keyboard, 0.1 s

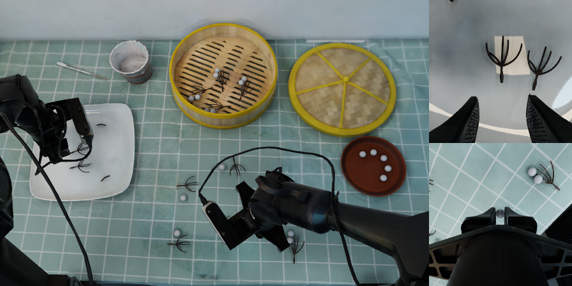R 64 794 151, -3 100 1, 54 2 -84, 13. L -363 790 328, 0 100 0, 41 0 -91, 38. Camera 855, -3 92 38, 100 3 0

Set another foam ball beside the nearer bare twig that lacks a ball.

R> a16 f8 s7 q3 x5
